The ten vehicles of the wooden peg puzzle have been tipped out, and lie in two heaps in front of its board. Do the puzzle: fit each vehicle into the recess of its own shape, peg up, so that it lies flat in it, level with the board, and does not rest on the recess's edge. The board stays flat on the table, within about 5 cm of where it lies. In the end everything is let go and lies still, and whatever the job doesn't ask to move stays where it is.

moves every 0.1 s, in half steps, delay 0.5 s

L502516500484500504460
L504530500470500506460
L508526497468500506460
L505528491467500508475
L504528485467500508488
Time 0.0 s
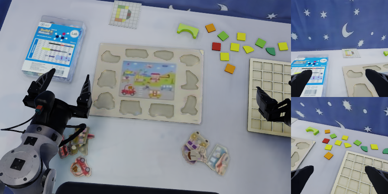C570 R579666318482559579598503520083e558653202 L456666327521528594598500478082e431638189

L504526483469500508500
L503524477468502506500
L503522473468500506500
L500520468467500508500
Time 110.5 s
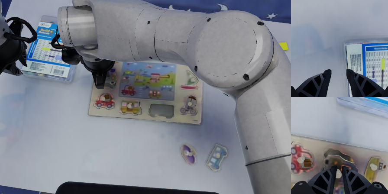C570 R474689337500600501492499600010e533590299 L422675334500600500525500597024e416548286

hold
hold
R500512498
R500524498
R500530500
R500518502
R500508502
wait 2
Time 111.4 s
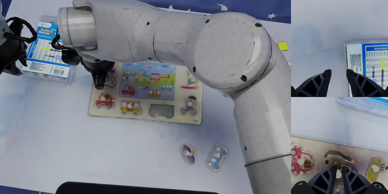C570 R474691336500600501493499600010e532591299 L422675334500600500525500597024e416548286

hold
hold
hold
R500502500
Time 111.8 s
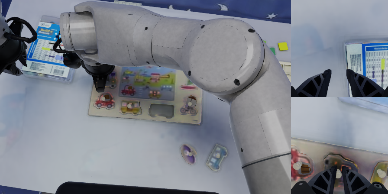C570 R473694336500600500493500600010e531594299 L422675334500600500525500597024e416548286

R500504500
R500506500e492494499
R500506500e492494497
R502502504
R502502504500502500515
R502502504500502500515
R502502500500500500512
hold
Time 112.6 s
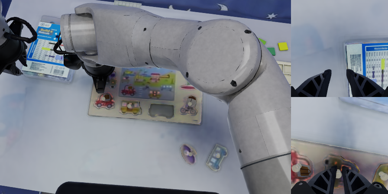C570 R473695336499600500492500600010e530594298 L422675334500600500525500597024e416548286

hold
hold
hold
R500490500
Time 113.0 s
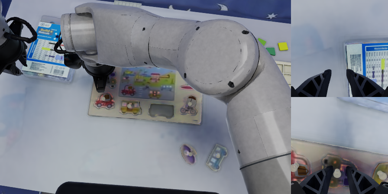C570 R473695337500600501493499600023e530593298 L422675334500600500525500597024e416548286

R500480500
R500472502
R498468502
R498468502
R498470502
R498470502
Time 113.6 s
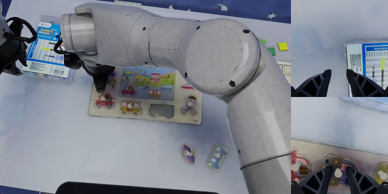C570 R474695336500600501492499600024e530593298 L422675334500600500525500597024e416548286

R498468500
R498466502
R498468502e496468499
R498480502e494478497
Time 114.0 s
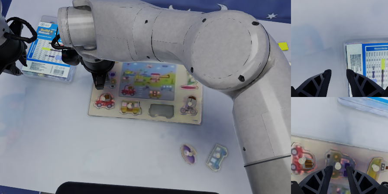C570 R474689336500600501492499600024e531589299 L422675334500600500525500597024e416548286

R503492506
R500500502
hold
hold
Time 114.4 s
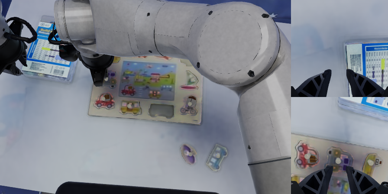C570 R473683336499600500493500600024e532585299 L422675334500600500525500597024e416548286

R502500504504498498500e500498500
R515504510509488495500e502492500
R530508512517476490500e506482499
R545512519522462485500e510474499
R555512519524452481500e510468499
R563514516526444479500e514460496
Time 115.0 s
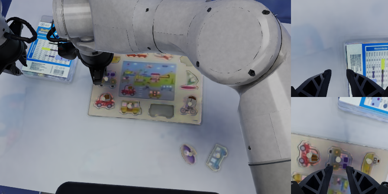C570 R474682336500600501492499600024e532582299 L422675334500600500525500597024e416548286

R567514506524436479500e515454494
R573516485518430480500e519448492
R578518464509430479500e521446489
R585522439500430480500e519446488
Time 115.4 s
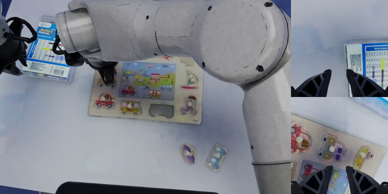C570 R480684340506599515471487595024e533578299 L422675334500600500525500597024e416548286

R588522416490432483500e520446483
R596520393482438486500e520446481
R597516375476446489500e518450480
R596508363470454490500e518454480
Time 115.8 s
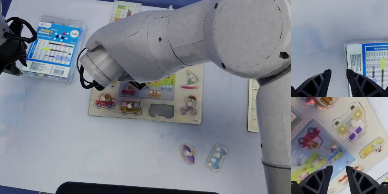C570 R492687340507594534429481567024e536569297 L422675334500600500525500597024e416548286

R589500360469464492500e516458480
R576494368471472496500e514464480
R562490383473478497500e510470483
R545488412480486499500e508478487
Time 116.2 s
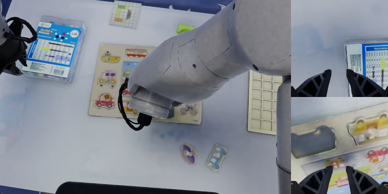C570 R509691322501596528404493527024e540559294 L422675334500600500525500597024e416548286

R528490446488492499500e507486491
R511496478494498501500e503494496
R501498496
hold
